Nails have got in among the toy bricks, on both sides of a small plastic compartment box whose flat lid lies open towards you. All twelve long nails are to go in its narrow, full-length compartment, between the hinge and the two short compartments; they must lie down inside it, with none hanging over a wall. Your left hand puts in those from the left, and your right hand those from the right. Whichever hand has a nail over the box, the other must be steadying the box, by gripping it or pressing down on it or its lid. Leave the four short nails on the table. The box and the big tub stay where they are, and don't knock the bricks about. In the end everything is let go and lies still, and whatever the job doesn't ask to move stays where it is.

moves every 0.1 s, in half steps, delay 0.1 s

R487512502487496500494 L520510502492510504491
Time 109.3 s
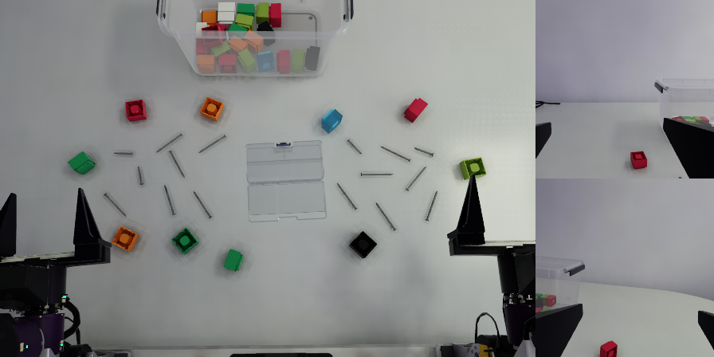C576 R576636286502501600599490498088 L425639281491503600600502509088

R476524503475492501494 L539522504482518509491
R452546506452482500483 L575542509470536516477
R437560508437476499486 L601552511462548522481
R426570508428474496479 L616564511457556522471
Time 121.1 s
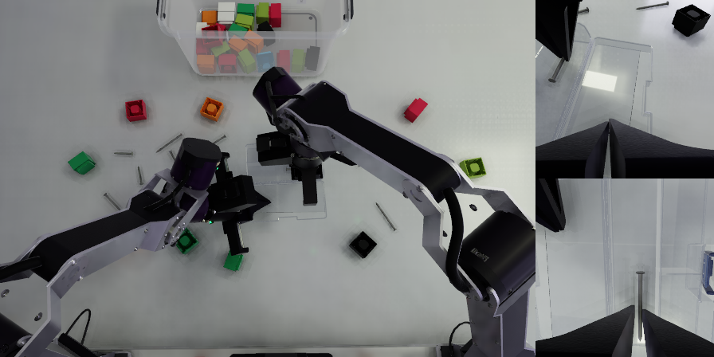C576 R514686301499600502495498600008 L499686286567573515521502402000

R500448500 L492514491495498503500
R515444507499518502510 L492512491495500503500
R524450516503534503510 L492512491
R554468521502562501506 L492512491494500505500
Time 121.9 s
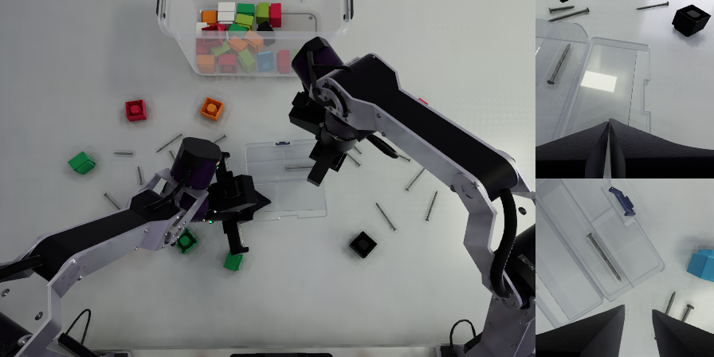C576 R527677305501600501554498584020 L499686286567573515521501402000

R544506514499538502500 L495512490
R521504507500518500500 L495512490
R508500502 L492512491
L492512491
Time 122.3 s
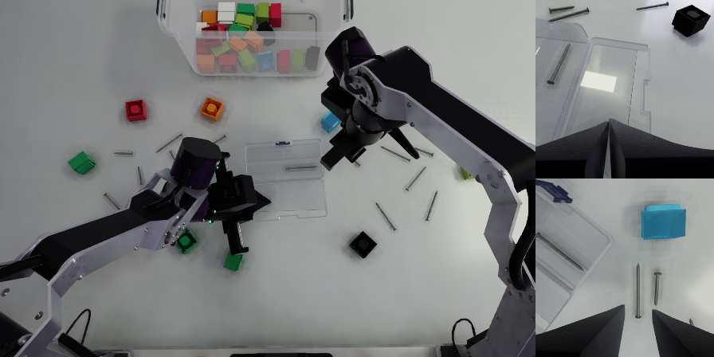C576 R534678307501600501572498569020 L499686286567573515521501402000

L492512491
L492512491
L494512492
L495512490
L492512491
R497520501 L492512491
R496544501499502502500 L492512491
R499554497 L494512492
R500554492 L495512490
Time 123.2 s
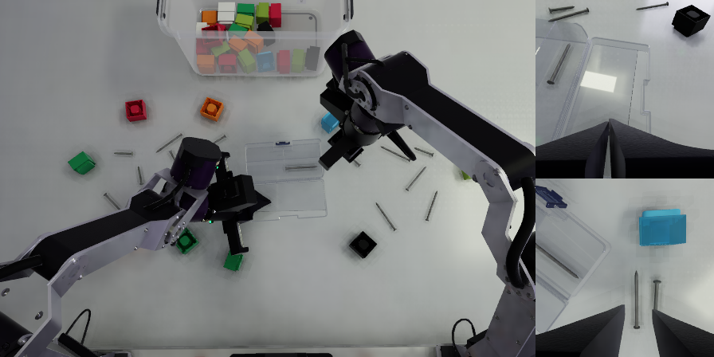C576 R534682308500600503573498568020 L499686286567573515521501402000

R500538494 L493512489
R499526496 L492512491
R501516496 L492512491
R501510496 L492512491
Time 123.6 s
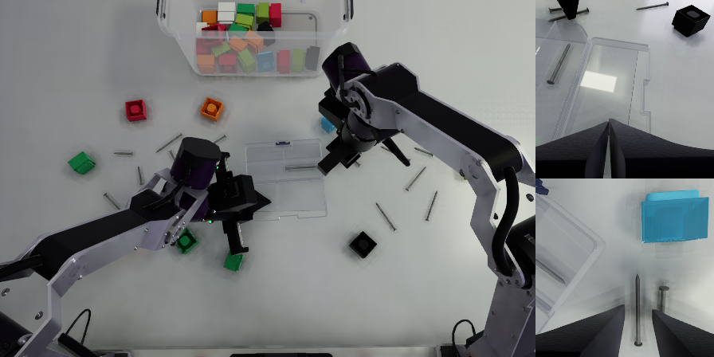C576 R534688308500600502573498568020 L499686286567573515521501402000

R499506497498500499480 L492512491
R498502499500500500480 L492512491
R499486497500500500492 L493512489
R500470500 L495512490
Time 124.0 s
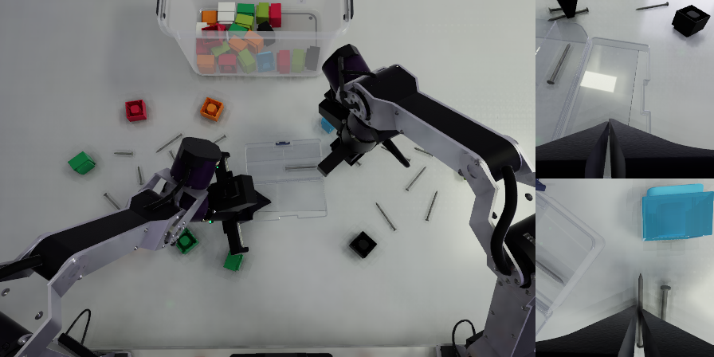C576 R534688307501600502573499568002 L499686286567573515521501402000

R500452500 L492512491
R497440503 L492512491
R496456505 L492512491
R499476504 L492512491
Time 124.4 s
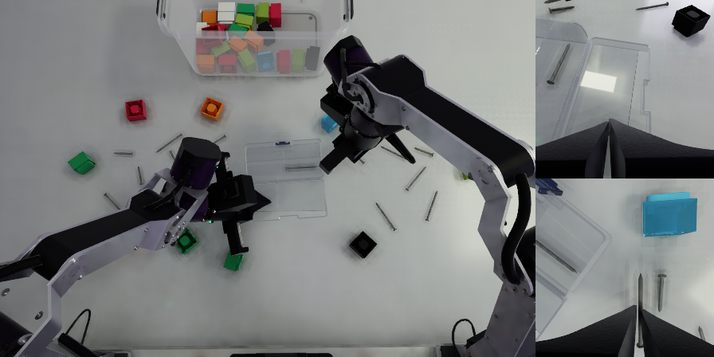C576 R534682307501600501573499568002 L499686286567573515521501402000

R500492500 L495512490
R501496498 L495512490
L492512491
L492512493
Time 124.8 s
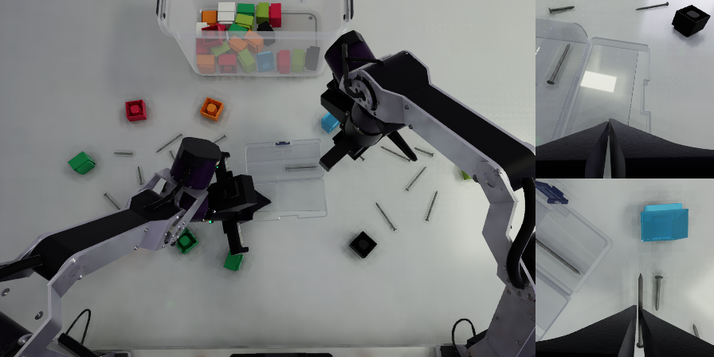C576 R534680307500600502573498568002 L499686286567573515521501402000

L492512491
L492512491
L492512491
R485488495500482500499 L492512491
R470480489500466500499 L495512490
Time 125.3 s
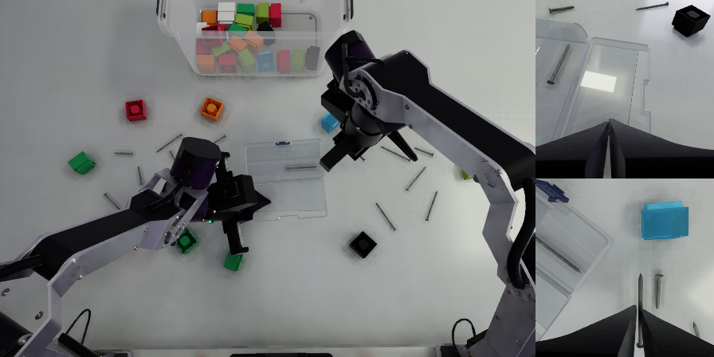C576 R534680307501600501572499569002 L499686286567573515521501402000

R439480479500436500499 L495512490
R422486469500414500499 L492512491
R415498465500410500499 L492512491496498505500
R417508464500416500499 L492512491496498505500
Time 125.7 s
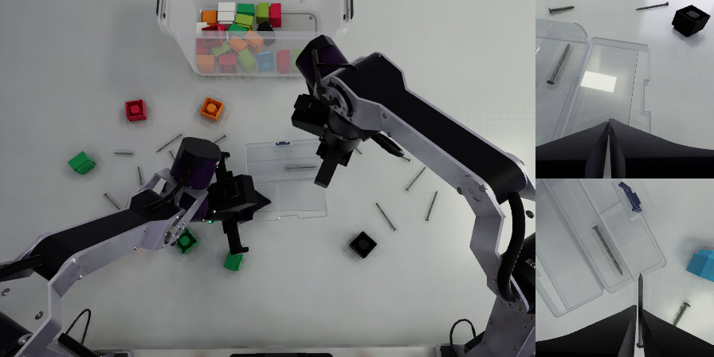C576 R524676303500600502534498594002 L499686286567573515521501402000

R439518473498440499499 L492512493
R460522481498462499499 L492512493
R480536490498482499499 L492512493
R492548498500494500499 L492512493
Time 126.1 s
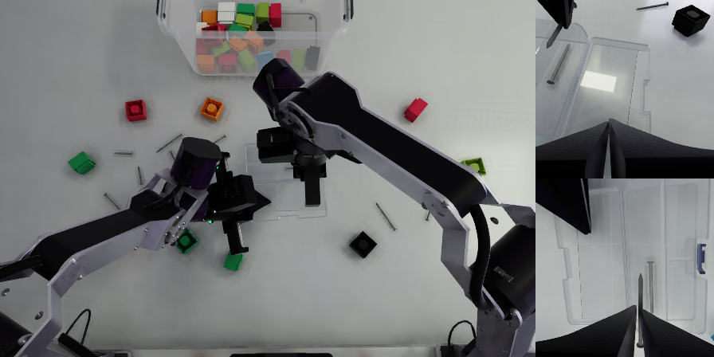C576 R514678299499600502497498600002 L499686286567573515521501402000

R499550497 L492512493
R504546495 L492512493
R501528496 L492512493
R501516496 L492512493
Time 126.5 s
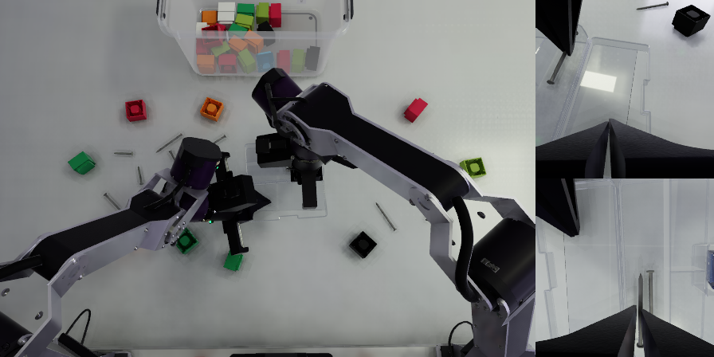C576 R513684299499600502496498600002 L499686286567573515521501402000

R501508498 L492512493
R501506498 L492512493
R500506500 L492512493
R498506499 L492512493
R500506500 L492512493
